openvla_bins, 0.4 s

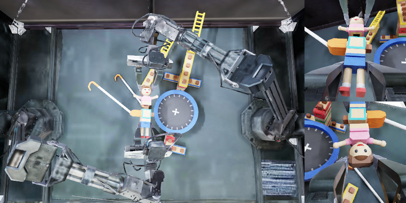R -21 -47 702, -13 92 38, -97 -5 -22, 35. L -25 82 690, -11 -84 54, 97 2 24, 30. Camera 853, -1 -11 -99

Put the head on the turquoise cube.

127 130 127 127 127 127 0 128 126 127 128 129 128 0
